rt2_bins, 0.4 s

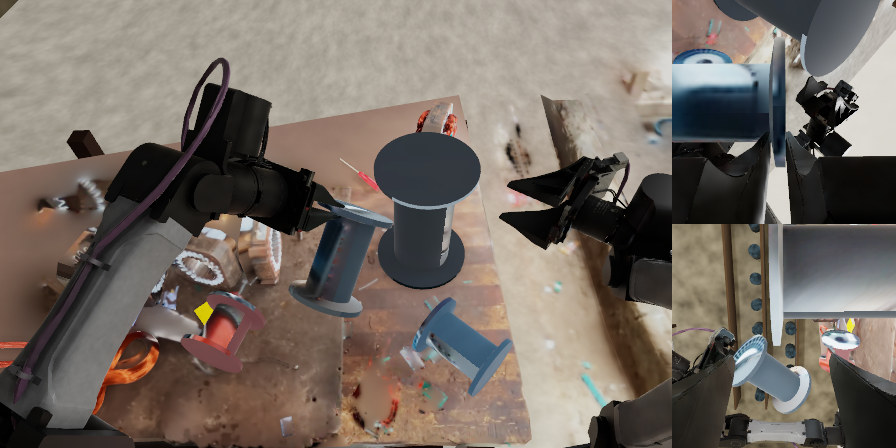R 352 -267 237, 75 66 0, 0 -1 -100, 71. L 307 20 342, 46 -50 -74, 57 -47 67, 11. Camera -118 25 823, 64 -1 -77, -14 -99 -10

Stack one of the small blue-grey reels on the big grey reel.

0 128 128 128 128 128 128 45 157 97 177 95 91 124 255
